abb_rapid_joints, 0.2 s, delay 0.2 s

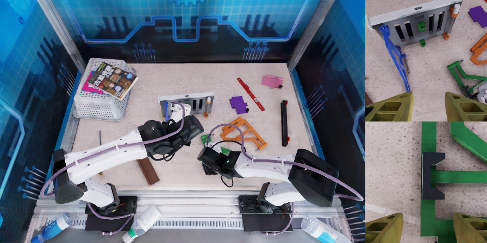R joints 60 79 31 -24 18 40, 166 -111 31, 40 11 -91, 29 -96 1, 45. L joints -66 83 80 -56 -34 -43, 225 24 261, 68 -16 -72, -23 -97 0, 28. Camera -151 12 970, 49 1 -87, 0 -100 -1
T_ROB_R: MoveAbsJ [60.3,78.9,31.2,-24.4,17.7,40.4], vmax, fine, tool0;
T_ROB_R: g_MoveTo 45.4;
T_ROB_L: MoveAbsJ [-65.5,83.2,80.2,-56.0,-34.0,-43.4], vmax, fine, tool0;
T_ROB_L: g_MoveTo 28.4;

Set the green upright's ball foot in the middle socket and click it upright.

T_ROB_R: MoveAbsJ [60.1,79.1,32.1,-25.1,16.9,41.0], vmax, fine, tool0;
T_ROB_R: g_MoveTo 45.6;
T_ROB_L: g_MoveTo 28.6;
